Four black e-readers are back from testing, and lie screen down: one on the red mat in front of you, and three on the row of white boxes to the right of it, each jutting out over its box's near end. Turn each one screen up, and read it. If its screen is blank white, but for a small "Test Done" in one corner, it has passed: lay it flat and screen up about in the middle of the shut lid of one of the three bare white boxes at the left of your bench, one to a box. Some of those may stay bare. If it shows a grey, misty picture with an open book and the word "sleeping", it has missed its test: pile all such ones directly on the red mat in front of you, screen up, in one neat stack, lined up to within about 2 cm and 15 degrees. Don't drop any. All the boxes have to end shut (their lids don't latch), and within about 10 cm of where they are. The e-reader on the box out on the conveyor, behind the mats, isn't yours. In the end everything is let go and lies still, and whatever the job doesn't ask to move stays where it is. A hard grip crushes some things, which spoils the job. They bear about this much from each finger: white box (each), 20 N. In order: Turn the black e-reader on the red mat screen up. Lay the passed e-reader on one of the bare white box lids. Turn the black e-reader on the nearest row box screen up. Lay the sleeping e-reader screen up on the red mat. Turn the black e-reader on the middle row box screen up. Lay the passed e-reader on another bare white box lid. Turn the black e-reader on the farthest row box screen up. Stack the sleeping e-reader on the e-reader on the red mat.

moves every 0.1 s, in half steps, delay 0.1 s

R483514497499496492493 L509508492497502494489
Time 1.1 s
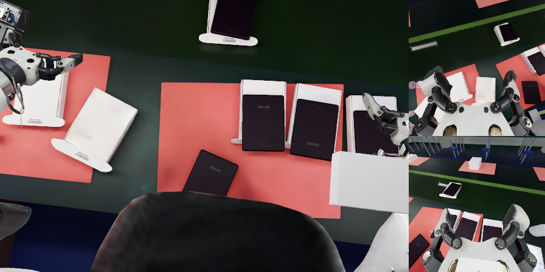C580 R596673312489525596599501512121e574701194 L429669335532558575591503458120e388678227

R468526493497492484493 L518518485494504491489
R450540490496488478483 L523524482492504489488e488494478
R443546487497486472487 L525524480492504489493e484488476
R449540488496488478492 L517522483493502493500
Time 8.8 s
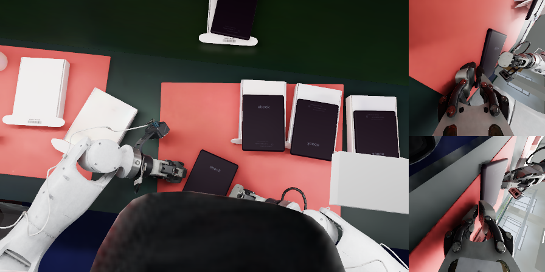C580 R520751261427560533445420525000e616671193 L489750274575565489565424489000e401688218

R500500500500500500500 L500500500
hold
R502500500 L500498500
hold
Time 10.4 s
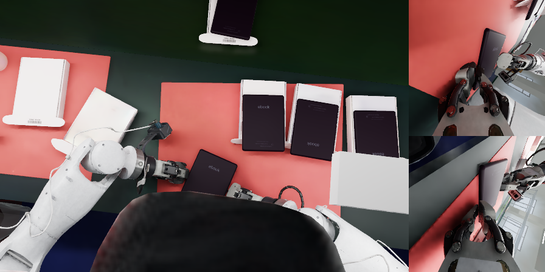C580 R519751261428561532444421525000e616672196 L491750274574566489565425489000e401689217

R494500503 L507500493
R494500503 L507500493
R494498503 L507500495
R494498503 L507500495
R493498505 L507500495
R491496506 L507500495
R495490505 L507500493
R498486502 L507500493
R498476502500500502514 L507500495
R492474503500500500507 L507500495
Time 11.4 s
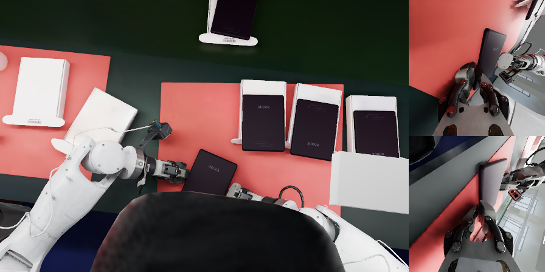C580 R519751261428561532444421525000e616672196 L491750274574566489565425489000e401689217

R489476506500500502507 L507500493
R485468507 L507500493
R485464507503500504508e508488511 L507500493
R485462507503500504508e508488513 L507500493
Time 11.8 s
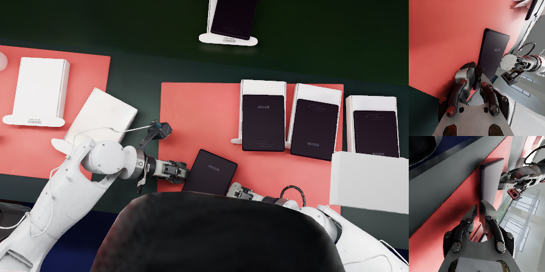C580 R519748261429563532443422527006e617670196 L491750274574566489565425489000e402689217

R481462507503498506511 L507500493
R479462510503498506508 L507500493
R475458510503498506506 L507500493
R471452511505498507505 L507500491
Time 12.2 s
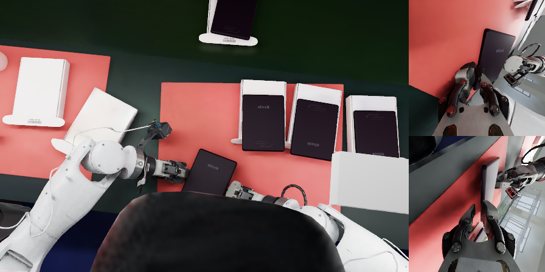C580 R519745262430564532442423527012e618668197 L491750274574566489565425489000e402689217

R467452511505500507505 L507500491
R463450512503500508505e495508507 L509500490
R458448513503498508500 L509500490
R460456513503498508500e491514510 L508500488
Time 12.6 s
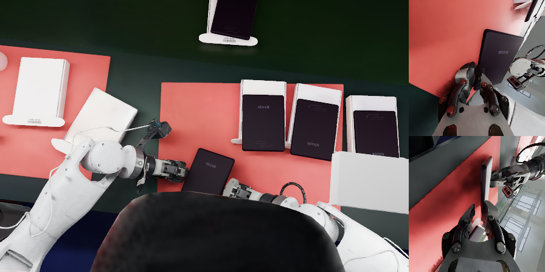C580 R517740263431565532442424527015e619668198 L491750275574566490565425489000e402689217

R454450514504498510500 L508500488
R457462511503498508500 L510500486
R463474508 L512500486
R474478502 L512500486
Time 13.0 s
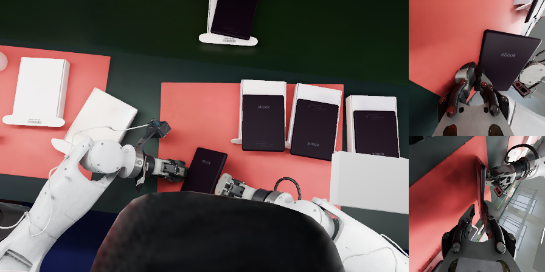C580 R511731266428561533444421525016e618670200 L490750275574567490566425489000e401689218

R484482499 L512498484
R482484501 L513498484
R487490504 L510500486
R489496506 L505500493
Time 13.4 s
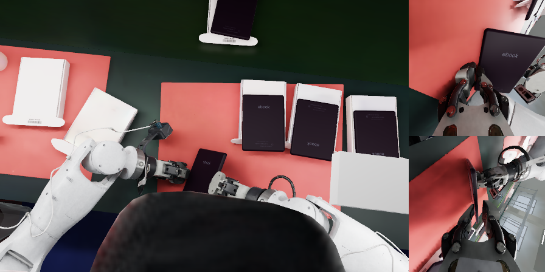C580 R508728267428562532444421525017e616672201 L492750274574566489565425489000e402689217

R490504504 L503500495
R488508504 L501500496
R500500500
R500500500
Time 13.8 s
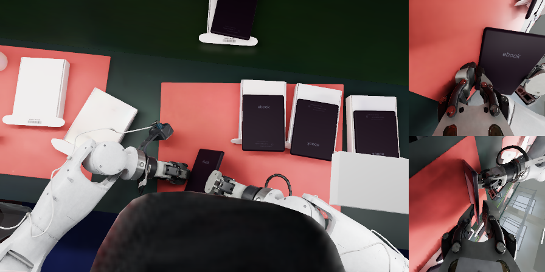C580 R506729267428561532444421525017e615674202 L492750273575566489565425489000e402689217

hold
hold
hold
hold
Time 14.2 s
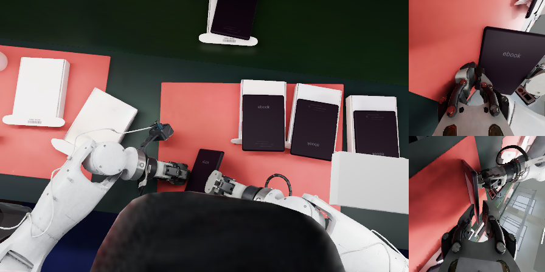C580 R506729267428561532444421525018e615674202 L492750273575566489565424489000e402689217

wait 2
R496500503497500494507
R494498503494500489507
R492500501496500490500
R496506501497500492500
